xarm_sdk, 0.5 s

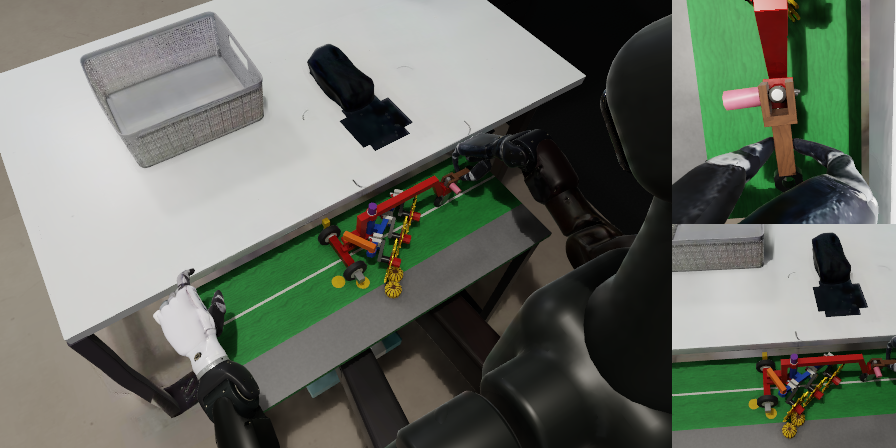R 501 -254 -44, 3 22 -97, 100 0 3, 13, tips 0 92 166, -1 128 182, -14 93 121, -32 100 124, -51 106 119. L 450 362 72, 73 -43 -52, 68 40 62, 52, tips -4 89 165, -5 159 169, 12 111 112, 28 109 113, 48 110 110. Camera -14 345 882, 48 -26 -84, -47 -88 0
right.set_servo_cartesian([501.0, -253.9, -43.7, 178.4, -13.0, 90.5])
right.set_gripper_position(121)
right.move_thumb(0.3, 92.1, 165.8)
right.move_index(-1.0, 127.6, 181.5)
right.move_middle(-13.7, 92.9, 121.0)
right.move_ring(-32.2, 100.0, 124.0)
right.move_little(-51.2, 106.1, 119.0)
left.set_servo_cartesian([450.3, 361.9, 72.1, 130.2, 35.7, 86.0])
left.set_gripper_position(462)
left.move_thumb(-4.2, 89.0, 164.6)
left.move_index(-4.8, 158.8, 169.2)
left.move_middle(12.1, 110.7, 111.9)
left.move_ring(27.7, 108.9, 113.2)
left.move_little(48.2, 110.0, 110.4)

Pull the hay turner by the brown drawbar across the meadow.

right.set_servo_cartesian([504.2, -302.0, -42.0, 178.3, -11.8, 90.2])
right.set_gripper_position(0)
right.move_thumb(0.3, 92.0, 165.8)
right.move_index(-1.0, 127.5, 181.5)
left.set_servo_cartesian([450.3, 361.9, 72.2, 130.1, 35.7, 85.8])
left.set_gripper_position(508)
left.move_thumb(-4.2, 89.5, 164.5)
left.move_index(-4.7, 158.4, 169.2)
left.move_middle(12.1, 110.7, 111.8)
left.move_ring(27.7, 108.9, 113.3)
